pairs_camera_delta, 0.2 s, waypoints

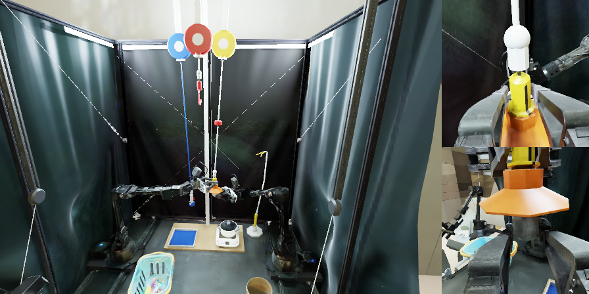R -33 295 1305, -84 -15 -53, -49 -24 84, 29. L -36 208 1278, 86 -17 49, 52 26 -82, 26. Camera 1026, 1 -96 -28

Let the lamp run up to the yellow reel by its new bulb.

R: position x=+0 y=-1 z=+0 rotation rx=+0.2 ry=+0.1 rz=+0.3 grip=-29 | L: position x=+0 y=-1 z=-1 rotation rx=+0.0 ry=-0.1 rz=-0.1 grip=+30
